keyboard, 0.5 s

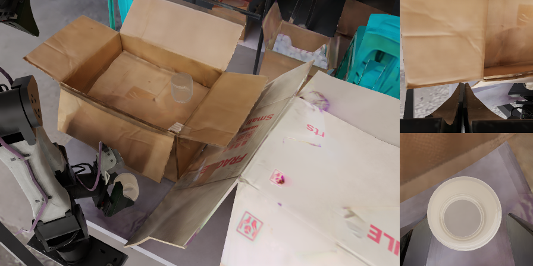R -187 825 463, 78 48 41, 49 -5 -87, 75. L -407 544 757, 49 79 37, 84 -31 -45, 0. Camera 870, 1 78 62, 100 -1 0

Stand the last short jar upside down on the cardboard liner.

R> x1
